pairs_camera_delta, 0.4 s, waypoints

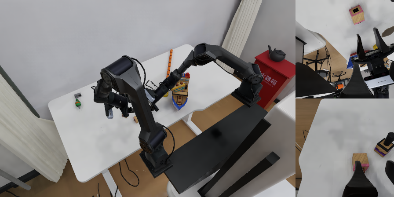R -36 66 1074, -71 69 12, -54 -65 54, 43. L -78 40 952, 55 26 79, -24 -86 46, 52. Camera 932, 0 -64 -77

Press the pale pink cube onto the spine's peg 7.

R: position x=-2 y=+10 z=+1 rotation rx=-1.5 ry=-1.8 rz=+0.2 grip=-1 | L: position x=+0 y=+0 z=+0 rotation rx=+0.0 ry=-0.1 rz=+0.0
